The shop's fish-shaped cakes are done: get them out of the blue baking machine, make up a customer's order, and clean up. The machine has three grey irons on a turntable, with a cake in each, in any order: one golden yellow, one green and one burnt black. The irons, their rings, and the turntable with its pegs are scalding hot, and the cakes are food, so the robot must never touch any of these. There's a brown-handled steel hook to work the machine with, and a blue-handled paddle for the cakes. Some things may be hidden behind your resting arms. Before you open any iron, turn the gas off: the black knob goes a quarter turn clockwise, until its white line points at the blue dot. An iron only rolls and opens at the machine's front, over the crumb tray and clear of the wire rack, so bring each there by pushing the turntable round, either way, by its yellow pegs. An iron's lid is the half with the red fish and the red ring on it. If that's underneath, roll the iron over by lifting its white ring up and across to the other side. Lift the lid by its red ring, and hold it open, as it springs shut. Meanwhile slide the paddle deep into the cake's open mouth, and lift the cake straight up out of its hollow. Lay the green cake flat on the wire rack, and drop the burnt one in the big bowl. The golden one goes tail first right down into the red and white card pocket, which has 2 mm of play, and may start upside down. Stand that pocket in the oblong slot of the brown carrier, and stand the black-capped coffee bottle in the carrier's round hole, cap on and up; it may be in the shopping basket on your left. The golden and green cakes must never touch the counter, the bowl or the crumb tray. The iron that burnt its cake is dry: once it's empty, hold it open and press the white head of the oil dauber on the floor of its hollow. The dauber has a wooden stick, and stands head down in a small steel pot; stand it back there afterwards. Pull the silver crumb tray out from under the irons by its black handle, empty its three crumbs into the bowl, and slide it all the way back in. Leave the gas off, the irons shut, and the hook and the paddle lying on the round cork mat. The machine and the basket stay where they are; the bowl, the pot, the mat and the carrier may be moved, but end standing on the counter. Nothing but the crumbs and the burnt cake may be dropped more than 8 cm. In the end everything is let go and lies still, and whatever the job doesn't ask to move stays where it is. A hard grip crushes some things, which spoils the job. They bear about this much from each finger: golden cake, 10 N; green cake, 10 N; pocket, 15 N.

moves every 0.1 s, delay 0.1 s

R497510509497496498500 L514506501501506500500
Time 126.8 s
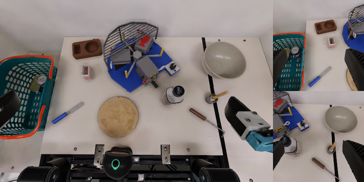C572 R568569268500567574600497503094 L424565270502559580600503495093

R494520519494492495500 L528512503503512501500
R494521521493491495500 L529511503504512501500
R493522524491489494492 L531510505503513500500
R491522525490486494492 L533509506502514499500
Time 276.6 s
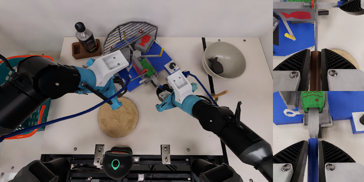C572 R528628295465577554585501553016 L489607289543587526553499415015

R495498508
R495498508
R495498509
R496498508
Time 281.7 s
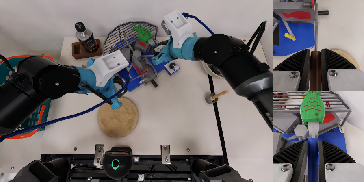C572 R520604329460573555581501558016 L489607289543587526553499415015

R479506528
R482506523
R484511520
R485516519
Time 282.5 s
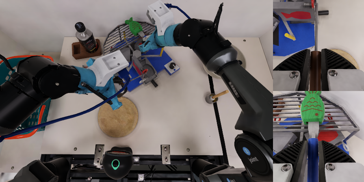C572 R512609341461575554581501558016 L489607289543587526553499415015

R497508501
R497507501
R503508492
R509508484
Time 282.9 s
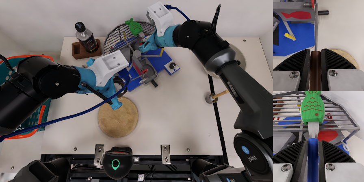C572 R512610342461575554581501558016 L489607289543587526553499415015

R514506478
R515500476
R518498477
R519499477
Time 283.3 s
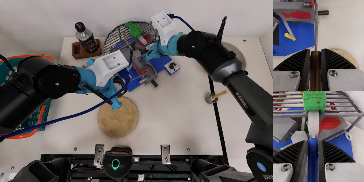C572 R515612334460575553581501559016 L489607289543587526553499415015

R521496474
R523492471
R524490467
R523491464
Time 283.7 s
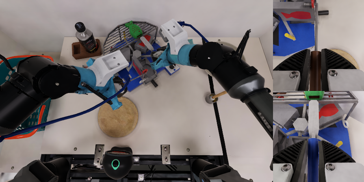C572 R522610325460574554581501559016 L489607289543587526553499415015

R520494466
R518501463498501499490
R517507460
R518510457498502500490
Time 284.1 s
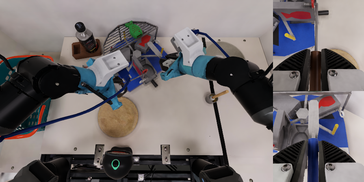C572 R528607314461574555582500558016 L489607289543587526553499415015

R514509469
R513508470499502500490
R515507467
R518508461499503499490
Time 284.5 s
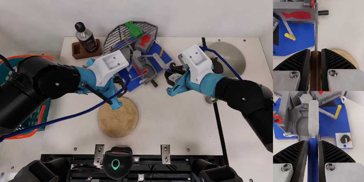C572 R533608303462574555583501556016 L489607289543587526553499415015

R513508470
R511513469 L508499505
R511519466497501500490 L515499510
R512523460497501500490 L521498514
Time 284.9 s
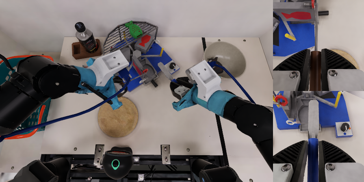C572 R537610292463574557584500554016 L490606289543586526553499415015

R508518470 L517500511
R503523473 L517504511
R500529473 L518507511
R499535470498501499490 L521510513
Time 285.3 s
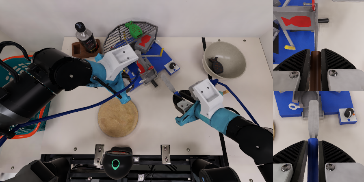C572 R540616282464574556584501554016 L495606293544586526553498415015

R499528477 L517509511
R500516488 L518515514
R501506496 L520519515
R501502499 L518518514
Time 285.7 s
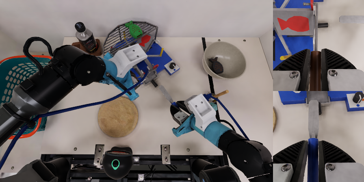C572 R539623275464575555585501553016 L501610296543587525553498415015

R501503499 L514519511
R501503498 L510518509
R501503498 L508517507
R501503498 L506516506
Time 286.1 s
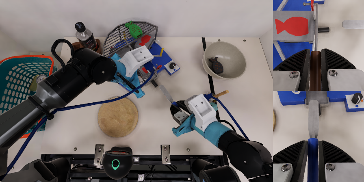C572 R539623276464575556585501553016 L505616299543587525553498415015

R501503499 L505514505
L504513503
L504512502
L504513502
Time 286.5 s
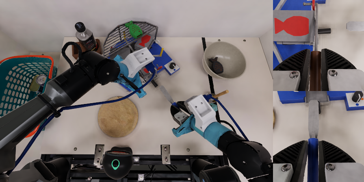C572 R540624275465575556585500553016 L506619300543586526553499415015

L504513501
L504511501
L503508500
L503506500
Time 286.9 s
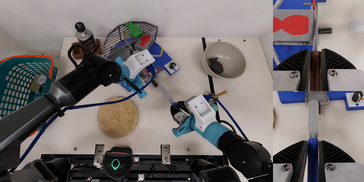C572 R540624275465575556585500553016 L507622300543587526554499416015

L502504500
L502504500
L502504500
L502504500
L502503500
L502503500
L502502500
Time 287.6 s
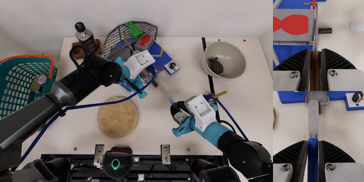C572 R539624275465575556585500553016 L507623300543587526553499415015

hold
hold
hold
hold
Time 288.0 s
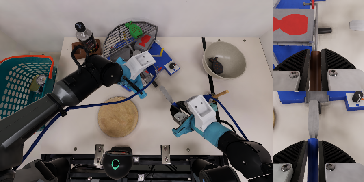C572 R539624275465575556585500553016 L507623300542587526553499415015

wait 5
L504499494
L507499489
L508500487
L503499491
L501498494
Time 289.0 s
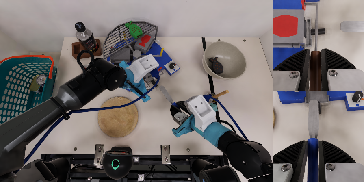C572 R539624275465575556585500553016 L510624297543587524553498415015

L500496495
L501495494
L501495494
L501495494
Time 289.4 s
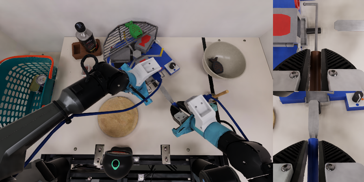C572 R539624275465575556585500553016 L512625294543587524553498415015

L501495495
L499495497
L498495500
L497495501
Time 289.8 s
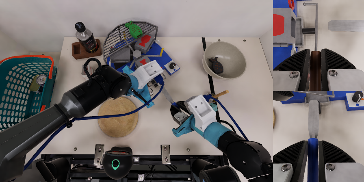C572 R539624275465575556585500553016 L513625292543587524553498415015

L497495501
L497495502
L497495502
L497496501
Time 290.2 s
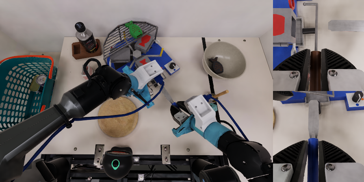C572 R539624275465575556585500553016 L513624292543587525553498415015

L498497501
hold
hold
hold
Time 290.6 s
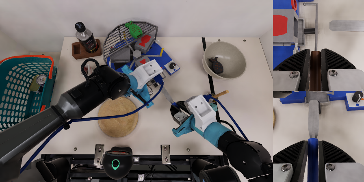C572 R539624275465575556585500553016 L512623293543587526553499415015

L484489491500498500490
L468477481502496499490
L458481485503501500490
L455491493504506502490
L454502499504510503490
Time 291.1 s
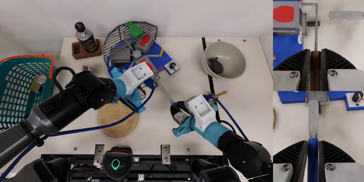C572 R539624275465575556585500553016 L503617288543585529554502416015

L468505498502508503490
L470504498502508502490
L468503498502509502490
L461503498503511502490
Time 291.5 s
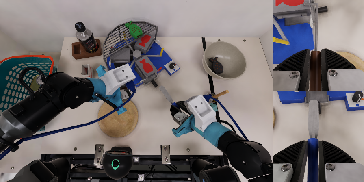C572 R539624275465575556585500553016 L490617289543585529546507411015

L471503497501509502490
L471504496501510502490
L468504496501510502490
L461504496502512502490
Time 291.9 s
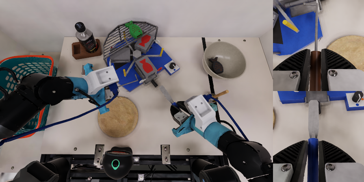C572 R539624275465575556585500553016 L479618290544585529537512408015

L472503495501509501490
L475503503501509501490
L474503510500509500490
L479502510500508500490
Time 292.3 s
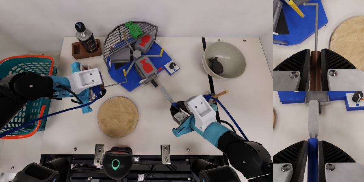C572 R539624275465575556585500553016 L467618291544585528527517405015

L488502519499506499490
L497501528498503499490
L504501522497502498490
L509502512497501498490
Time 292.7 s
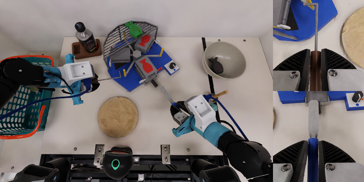C572 R539624275465575556585500553016 L462618299544585528522520404015

L516503498496499498490
L523503489495496497490
L529503484495493497490
L530503482496491498490
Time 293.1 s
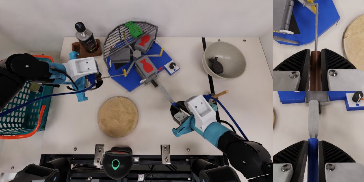C572 R539624275465575556585500553016 L466618299545585527525517405015

L538501482496489497490
L544500483496488497490
L534499488497491497490
L535499493497490497490
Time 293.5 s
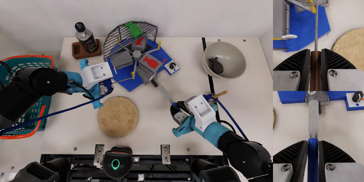C572 R539624275465575556585500553016 L477619294542586529536514408015

L538499496497489497490
L534498498498491497490
L538498503498490497490
L542498507498489497490
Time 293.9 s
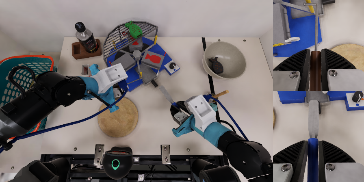C572 R539624275465575556585500553016 L486619291540586531547510412015

L536498508499491497490
L536498513499489496490
L539498517499488496490
L533498516499489497490
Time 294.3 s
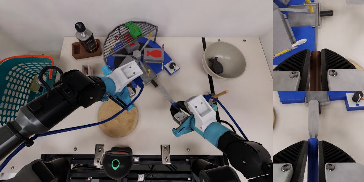C572 R539624275465575556585500553016 L497619292538587533556507417015

L532498520499489497490
L533497525498487497490
L527497522499489497490
L525498525499489497490
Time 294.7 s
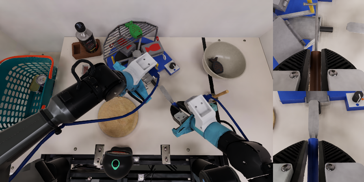C572 R539624275465575556585500553016 L507619297535587536567504426015

L521498527499489497490
L520497528499489497490
L515498526500490498490
L511499523500492498490
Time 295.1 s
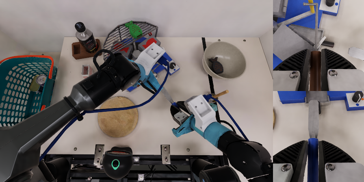C572 R539624275465575556585500553016 L514618305533587538575500434015

L508499520500493498490
L506499518500494498490
L504499513501497499490
L503499513501497499490
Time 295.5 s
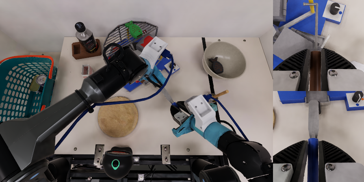C572 R539624275465575556585500553016 L517618309531587539580499440015

L503499514501497499490
L503499516501496499490
L503499517501496499490
L502499516501496499490
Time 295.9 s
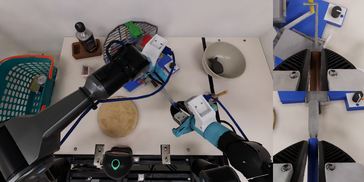C572 R539624275465575556585500553016 L518618311530587539582498442015

L501500513501497499490
L501500510
L500500509
L500500509
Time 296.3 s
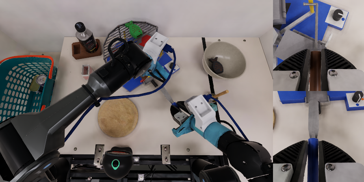C572 R539624275465575556585500553016 L518618312530587539583497444015

L500500509
L500500509
L500500507
L499500505
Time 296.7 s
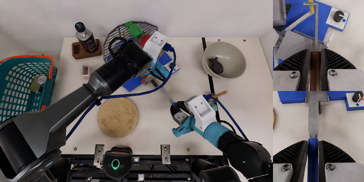C572 R539624275465575556585500553016 L518618313530587540583497445015

L500499503
L500499502
hold
hold
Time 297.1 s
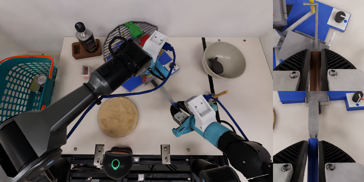C572 R539624275465575556585500553016 L518619314529587540583497445015

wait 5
L506499489
L512500478
L516500468500506500490
L520499458499512501490
L511500459498518502490
